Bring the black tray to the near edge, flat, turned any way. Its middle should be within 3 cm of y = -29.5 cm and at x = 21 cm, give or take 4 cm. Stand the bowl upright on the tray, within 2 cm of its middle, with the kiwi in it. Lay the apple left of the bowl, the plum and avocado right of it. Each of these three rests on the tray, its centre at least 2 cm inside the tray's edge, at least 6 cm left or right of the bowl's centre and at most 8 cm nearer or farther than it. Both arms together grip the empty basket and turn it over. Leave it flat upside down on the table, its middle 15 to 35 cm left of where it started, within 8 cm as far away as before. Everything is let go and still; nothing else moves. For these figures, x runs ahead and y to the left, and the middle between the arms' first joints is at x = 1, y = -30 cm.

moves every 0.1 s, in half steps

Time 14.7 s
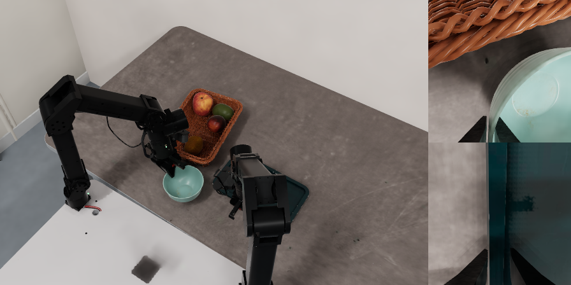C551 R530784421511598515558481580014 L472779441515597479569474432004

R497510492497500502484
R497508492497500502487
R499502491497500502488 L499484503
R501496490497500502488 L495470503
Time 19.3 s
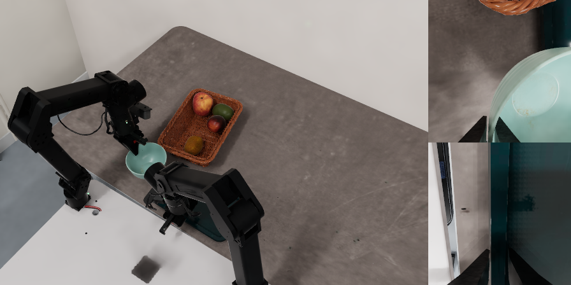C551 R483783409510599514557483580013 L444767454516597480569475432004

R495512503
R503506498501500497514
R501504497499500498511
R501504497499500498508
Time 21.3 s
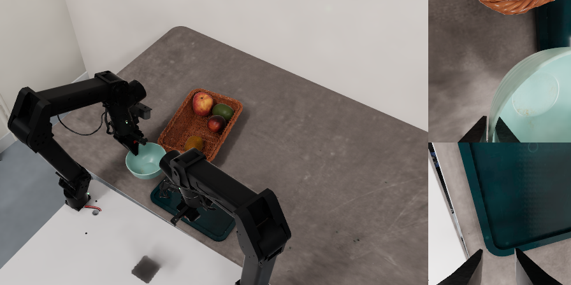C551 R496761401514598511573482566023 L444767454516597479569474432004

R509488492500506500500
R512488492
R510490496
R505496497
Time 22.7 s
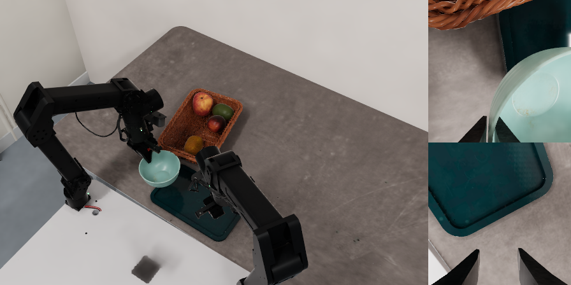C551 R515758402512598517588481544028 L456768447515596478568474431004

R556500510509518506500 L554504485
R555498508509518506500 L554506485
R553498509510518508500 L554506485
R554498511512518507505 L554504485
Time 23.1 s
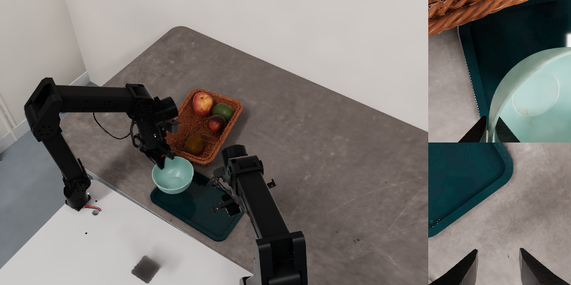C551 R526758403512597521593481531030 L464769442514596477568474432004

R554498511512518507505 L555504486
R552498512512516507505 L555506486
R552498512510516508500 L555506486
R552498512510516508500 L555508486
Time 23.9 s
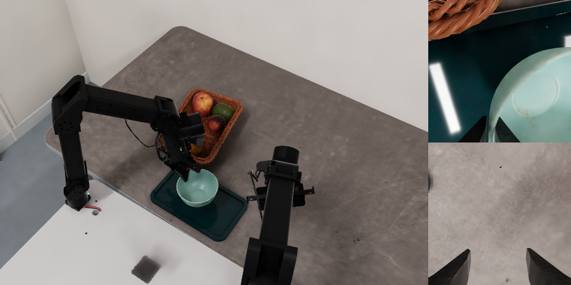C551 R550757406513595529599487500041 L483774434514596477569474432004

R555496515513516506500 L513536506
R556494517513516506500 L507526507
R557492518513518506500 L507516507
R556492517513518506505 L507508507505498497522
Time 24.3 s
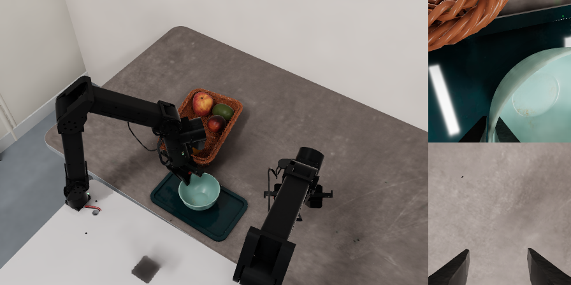C551 R561757408514593533598490485044 L484778434515596478569474432007

R556494517513518506505 L504504507504500500522
R557494516513516506505 L503502508504500500516
R558494517515518505500 L501502509
R556492517515518505505 L498488511
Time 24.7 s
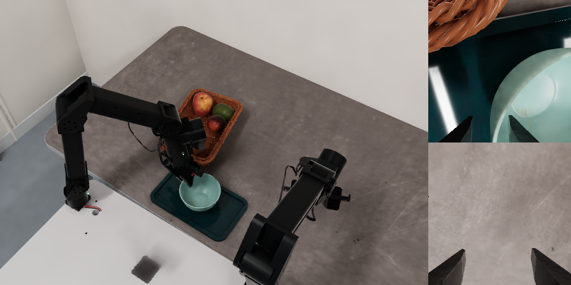C551 R573756409516592537596495472049 L484778434515596478569474432025

R557492518515518505500 L496472512
R553492516513516506500 L495450515503500501509
R545494514512514504500 L494446516503500501509
R535494514509510504500 L491454513501500502505
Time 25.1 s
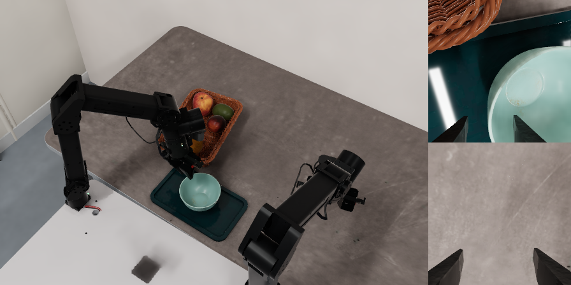C551 R582756411518590540592499461052 L484769436516596479569474432033

R519496512507506503500 L494464509501500502519
R505496508 L496470509501500502519
R500496507 L498472508501500502510
R500496507 L500478507
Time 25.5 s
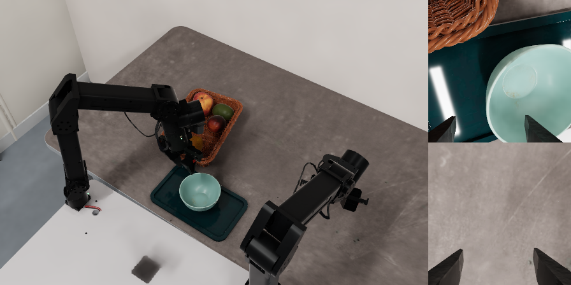C551 R583756411518590540591500459052 L484763437516597479569474432051

R500496507 L499482506
R500496507 L499484506
R502498506 L499486506
R502498503 L500486507
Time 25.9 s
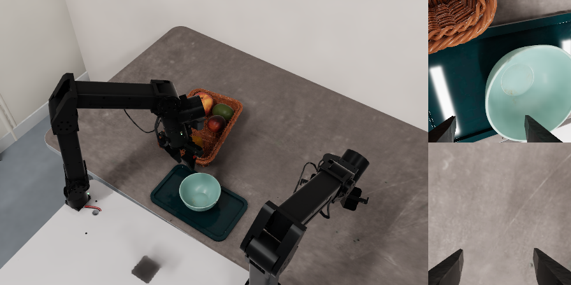C551 R583755412518589542591501459052 L484760438516597479569474432051

L499488506
L499494503
hold
hold
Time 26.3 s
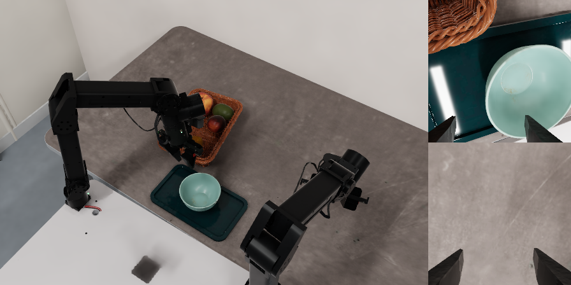C551 R584755412518589542591501459052 L484759438515597479569475433051

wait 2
L504500517502496503500
L514502555508482509500
L521508600515464519500
L516514634521450525500
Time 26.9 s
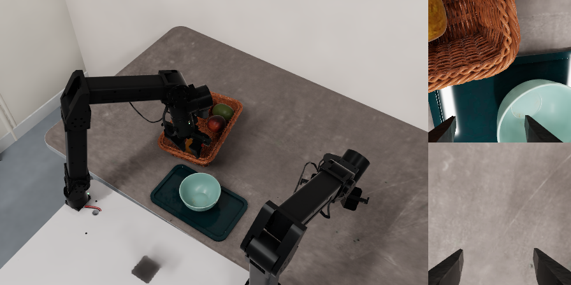C551 R584755412518589542591501459052 L488759451511598487580483442051

L505518642522446527500
L494518625518452524500
L490514582512466519500
L489508535505484511500
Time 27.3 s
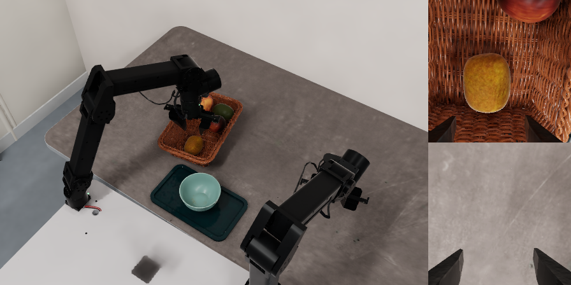C551 R584755412518589542591501459052 L488762472501600499593499463051

L494502506500494504500
hold
hold
hold
hold
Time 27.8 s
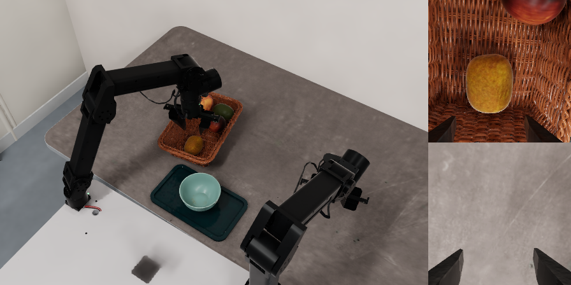C551 R584755412518589542591501459052 L488762472500600499594499465051

L498532501501498502516
L501562502501500502516
L502548503502500499509
L506548506503500498508
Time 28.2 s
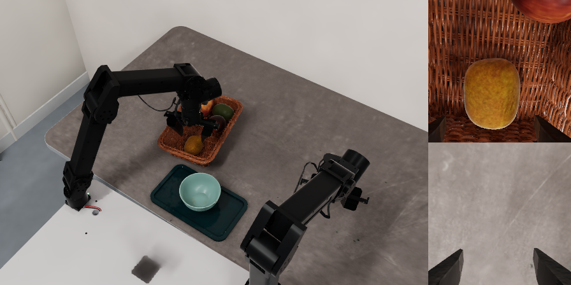C551 R584755412518589542591501459052 L487771472499600498594501465068

L508560505503500498507
L505548504
L505538504
L505536504
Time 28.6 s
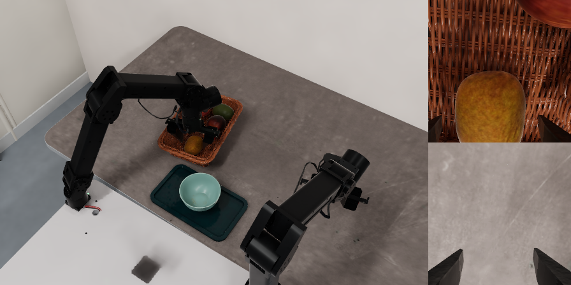C551 R584755412518589542591501459052 L488780472499600499594501465072

L502532503
L502518503
L502506503502498499460
L501504502500500500460
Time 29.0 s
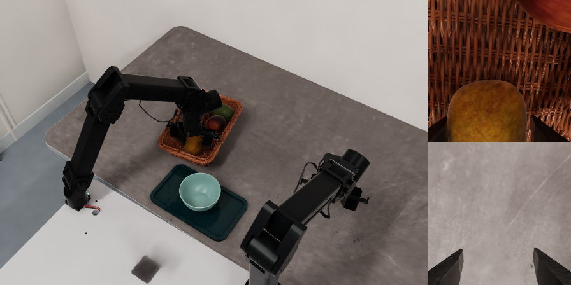C551 R584755412518589542591501459052 L488783473499600499594500465054

L498502501500500500460
L500502500500500500460
L500502500500500500460
L500500500500500500460
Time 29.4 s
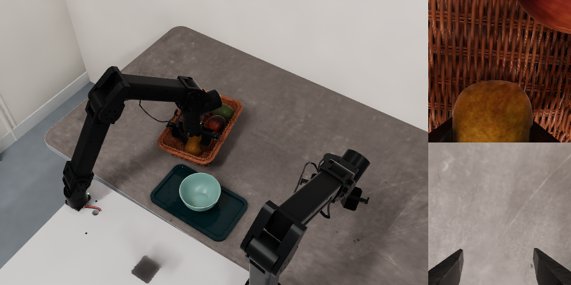C551 R584755412518589542591501459052 L488783473499600499594500465048

L499482498
L499464498
L500432496
L499410491
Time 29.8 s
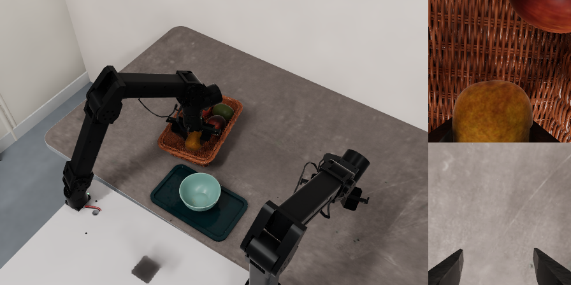C551 R584755412518589542591501459052 L489775473500600499594500465048

L498400482
L496400474
L493438481
L491476489
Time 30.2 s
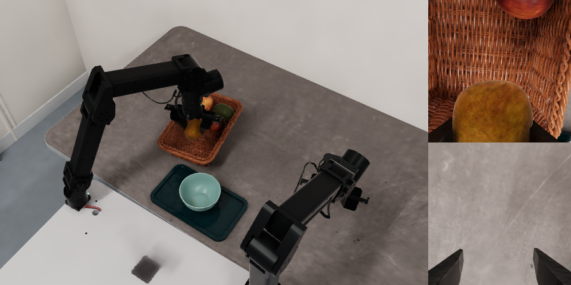C551 R584755412518589542591501459052 L489760470500600500594500465048

L495498496
hold
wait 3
L504500469500506500490
L506502439498512501490
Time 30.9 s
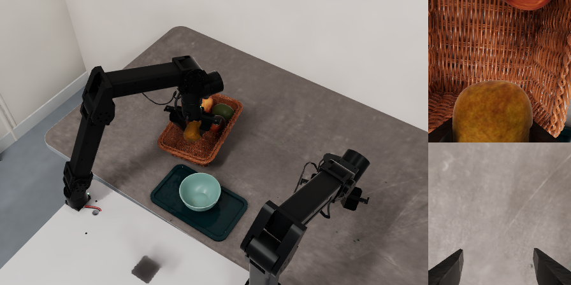C551 R584755412518589542591501459052 L488761466498600499593501463048

L507498448500512500490
L508496450501512497490
L507498441500512500490
L510500427500516500490
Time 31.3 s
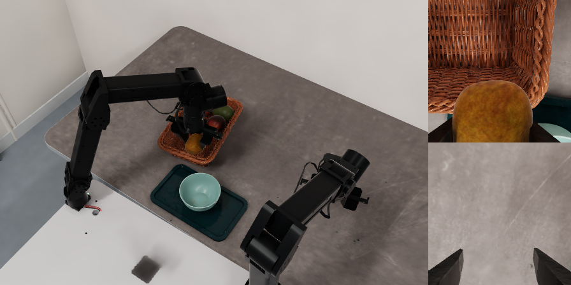C551 R584755412518589542591501459052 L490761455498600499589501454048

L508500424500516500490
L508498426500516500490
L510498427502516499490
L509500428500516500490
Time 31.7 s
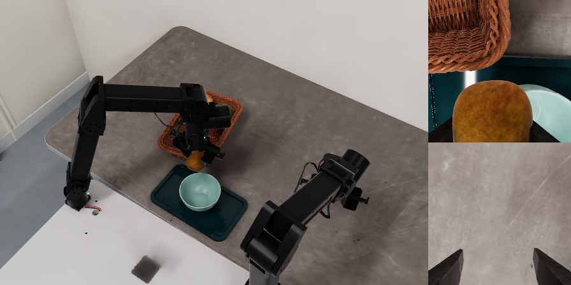C551 R584755412518589542591501459052 L492761440497600499583502444048

L509502428500514500490
L509502433500514500490
L507524441500512500490
L506546449500510500490
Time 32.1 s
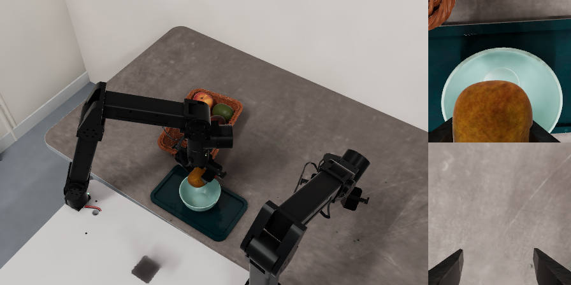C551 R584755412518589542591501459052 L493764427496600499577502437048

L505556471500506500490
L507556488
L506554498
L504554500
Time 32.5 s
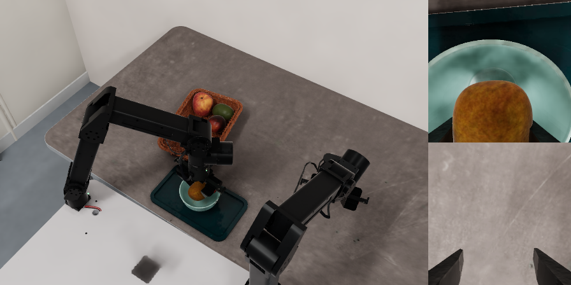C551 R584755412518589542591501459052 L493773424496600498576502435048

L506548501
L506542501
L506526501
L503512501
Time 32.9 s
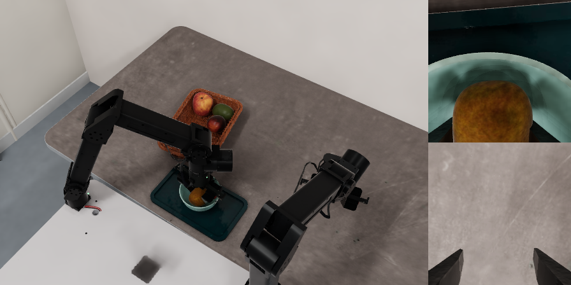C551 R584755412518589542591501459052 L493781424496600498576502435048

L501502502502500499514
L498500501502500499512
L501500502502500499509
L501498502
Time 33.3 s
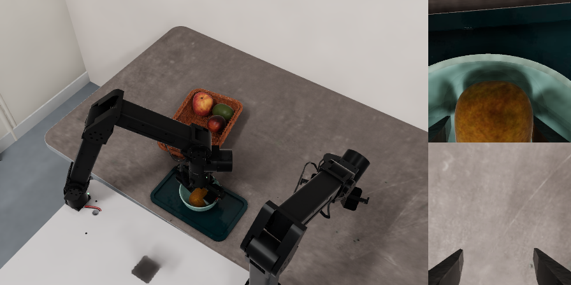C551 R584755412518589542591501459052 L493782424496600499576502436059

L501482502
L500466500
L498440501
L497424502
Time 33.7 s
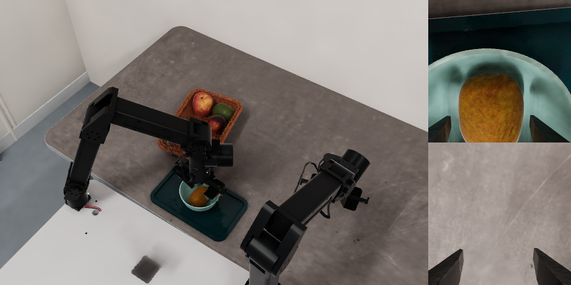C551 R584755412518589542591501459052 L494774425498600499576501436059

L491414513499500503515
L487414520499500503515
L486448516500502504509
L489482505
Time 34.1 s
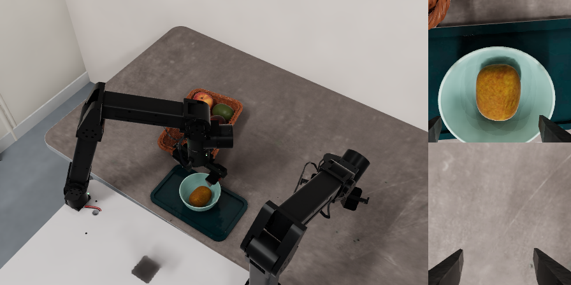C551 R584755412518589542591501459052 L493760427498600499577501436073

L493502497
L499502498
L499502498
hold
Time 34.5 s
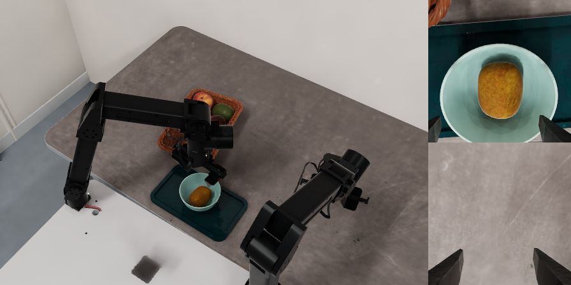C551 R584755412518589542591501459052 L493761427497600499577502436074

hold
L500502504
L507502515497502499500
L517500530495506496500
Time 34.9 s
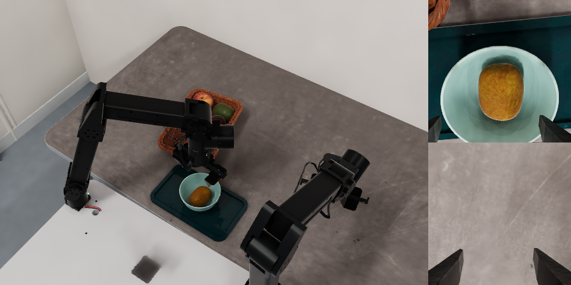C551 R584755412518589542591501459052 L494761429497600499575502434074

L525500546495510492500
L531502561494514490500
L537502573492518488500
L536502586494522487500
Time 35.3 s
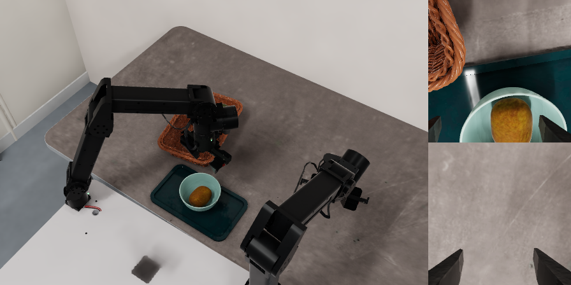C551 R584755412518589542591501459052 L498761440501600496571497430074

L532502596496524483500
L529502605498526482500
L524502613499526479500
L518502614502526480500
